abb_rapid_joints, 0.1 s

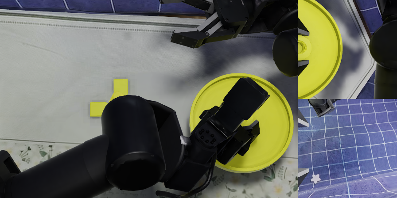R joints -38 -21 46 -57 -53 -11 82, 454 -10 231, -19 96 20, 97 21 -13, 69. L joints -24 17 -62 -114 62 55 43, 310 -147 98, 43 -54 -72, -71 -70 10, 40. Camera 155 26 840, 25 0 -97, -1 -100 0
T_ROB_R: MoveAbsJ [-38.4,-21.3,46.3,-56.5,-53.0,-11.4,82.4], vmax, fine, tool0;
T_ROB_R: g_MoveTo 69.1;
T_ROB_L: MoveAbsJ [-24.2,17.1,-61.7,-113.7,62.4,54.7,43.0], vmax, fine, tool0;
T_ROB_L: g_MoveTo 40.5;

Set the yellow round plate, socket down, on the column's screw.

T_ROB_R: g_MoveTo 69.4;
T_ROB_L: MoveAbsJ [-24.2,20.7,-55.4,-117.7,70.6,57.4,41.4], vmax, fine, tool0;
T_ROB_L: g_MoveTo 0.0;
